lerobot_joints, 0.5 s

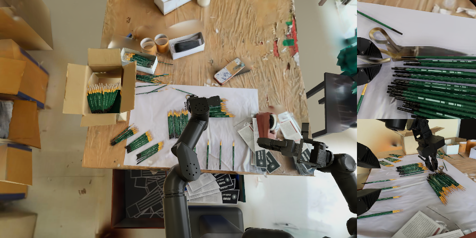R joints -27 -62 24 -105 -163 46 -40, 445 -147 173, 30 81 -50, -18 -47 -87, 35. L joints -90 6 -116 -36 32 36 -48, 688 164 14, 32 6 -95, -93 -16 -32, 8. Camera 267 240 1149, 29 0 -96, 0 -100 0
{"right_j1.pos": -27.3, "right_j2.pos": -61.5, "right_j3.pos": 24.1, "right_j4.pos": -104.8, "right_j5.pos": -163.1, "right_j6.pos": 45.6, "right_j7.pos": -39.6, "right_grip.pos": 37, "left_j1.pos": -90.0, "left_j2.pos": 6.0, "left_j3.pos": -116.1, "left_j4.pos": -36.1, "left_j5.pos": 32.4, "left_j6.pos": 35.6, "left_j7.pos": -47.5, "left_grip.pos": 9}

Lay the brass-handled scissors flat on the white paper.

{"right_j1.pos": -27.3, "right_j2.pos": -61.5, "right_j3.pos": 24.1, "right_j4.pos": -104.8, "right_j5.pos": -163.1, "right_j6.pos": 45.6, "right_j7.pos": -39.6, "right_grip.pos": 38, "left_j1.pos": -90.9, "left_j2.pos": 4.3, "left_j3.pos": -113.1, "left_j4.pos": -38.3, "left_j5.pos": 36.4, "left_j6.pos": 50.2, "left_j7.pos": -40.8, "left_grip.pos": 0}
